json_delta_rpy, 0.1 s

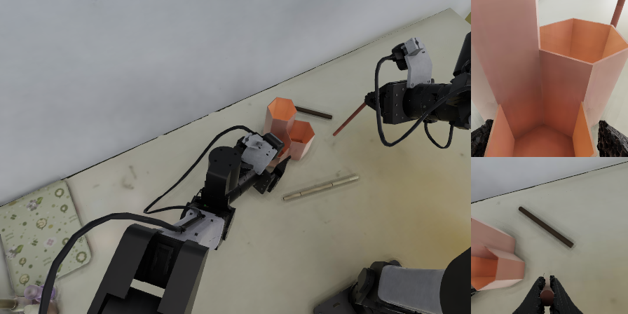R 305 -400 168, 68 15 -72, -10 -95 -29, 6. L 344 -225 42, 29 -91 -31, -95 -31 -1, 69. Camera 104 -2 700, 37 -19 -91, -46 -89 0

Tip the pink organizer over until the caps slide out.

{"right": {"grip": 0.00}, "left": {"rotation": {"roll": 0.2, "pitch": -0.3, "yaw": 0.0}}}
